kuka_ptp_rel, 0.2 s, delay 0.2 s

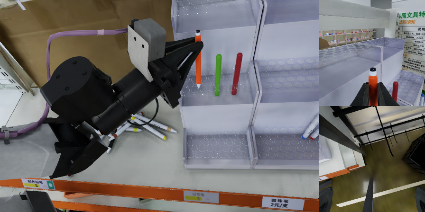R joints -13 75 91 -80 -6 -10, 275 -353 302, 45 1 -89, -1 -100 -2, 90. L joints -28 72 24 56 5 -1, 333 113 284, 83 -55 14, -55 -83 1, 9. Camera 57 6 550, 47 35 -81, 37 -91 -18

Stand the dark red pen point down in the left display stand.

L: PTP_REL {A1 0.27, A2 2.99, A3 -1.52, A4 4.43, A5 0.31, A6 -0.05}
L: GRIP(0.0)
